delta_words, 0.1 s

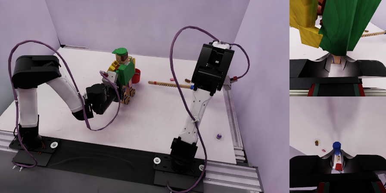R 272 643 708, -2 99 10, -32 9 -94, 22. L -115 624 678, 39 2 92, 92 -2 -39, 32. Camera 727, 0 71 70, 100 0 0

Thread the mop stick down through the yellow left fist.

R right 2 up 11 away 5 tipaway 2 cw 1 tipright 2 close 10 L right 3 down 6 away 1 tipleft 1 close 12
